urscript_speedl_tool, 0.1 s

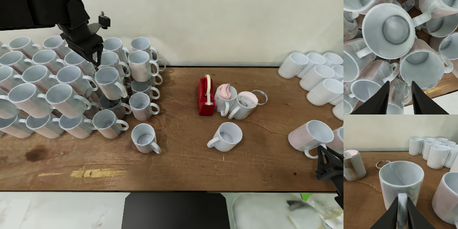R 499 488 150, 5 22 98, 100 0 -6, 13. L -260 352 410, -6 100 4, 84 7 -54, 32. Base. Camera 593, 0 87 50, 100 0 0

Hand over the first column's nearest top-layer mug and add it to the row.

speedl(in_tool([-0.006, 0.012, 0.000, 0.00, 0.00, 0.00]), a=5) # right
rq_move(255) # right
speedl(in_tool([0.000, 0.000, 0.000, 0.00, 0.00, 0.00]), a=5) # left
rq_move(172) # left
set_base([0.000, 0.000, 0.00])
